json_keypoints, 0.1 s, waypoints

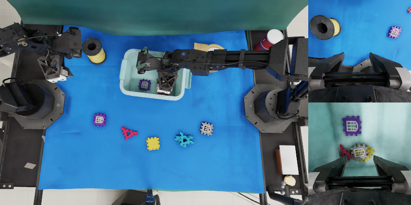R 106 -28 67, 4 17 -98, 99 -15 1, 60. L 104 297 185, 3 -20 -98, -99 -16 0, 60. Camera -158 20 819, 21 -2 -98, 1 -100 2
{"right": {"points": [101.6, -48.2, 185.5, 66.6, -21.6, 66.9, 145.9, -33.7, 67.9]}, "left": {"points": [99.9, 321.1, 302.3, 64.5, 290.6, 184.8, 143.5, 303.7, 184.9]}}

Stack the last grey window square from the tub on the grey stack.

{"right": {"points": [103.8, -32.0, 155.0, 65.6, -14.1, 35.6, 145.3, -26.4, 35.5]}, "left": {"points": [100.6, 321.4, 302.4, 63.8, 291.1, 185.1, 143.4, 303.7, 184.7]}}
